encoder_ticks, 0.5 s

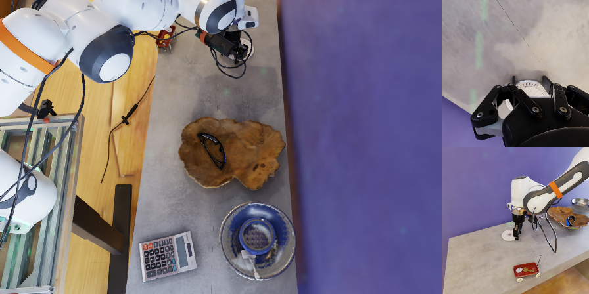R joints 36 67 8 -62 -10 131 1, 580 511 9, 2 4 -100, -70 71 1, 61. Camera 492 -321 937, 3 45 -89, 100 -7 0
2456,2805,2139,1344,1935,3540,2055,61

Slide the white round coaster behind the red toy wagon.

2465,2812,2136,1357,1933,3536,2057,61
